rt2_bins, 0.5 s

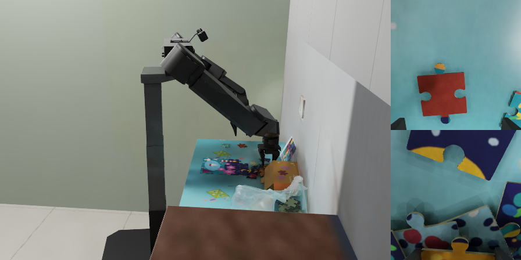R 545 46 19, 0 -3 -100, 100 -4 0, 45. L 460 310 78, 1 -17 -99, -99 -10 0, 59. Base. Camera 57 -1615 811, 7 94 -34, 100 -8 0

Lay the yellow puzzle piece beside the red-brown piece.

0 127 135 137 128 128 128 149 128 128 128 128 128 128 101 128 128 128
